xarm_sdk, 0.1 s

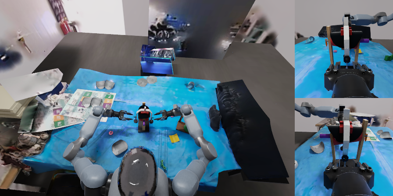R 568 -83 172, -2 86 -50, 100 3 1, 45. L 551 124 176, 9 -93 -36, -100 -9 -1, 44. Camera -56 -20 1242, 62 1 -79, 6 -100 3
right.set_servo_cartesian([567.5, -83.1, 172.4, 179.1, -59.7, 92.2])
right.set_gripper_position(374)
left.set_servo_cartesian([550.9, 124.3, 176.2, -178.4, -69.0, -86.2])
left.set_gripper_position(364)

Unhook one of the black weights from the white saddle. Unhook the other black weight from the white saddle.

right.set_servo_cartesian([564.4, -72.0, 165.1, 180.1, -59.3, 92.3])
right.set_gripper_position(363)
left.set_servo_cartesian([550.5, 110.0, 173.2, -179.8, -69.0, -85.5])
left.set_gripper_position(361)
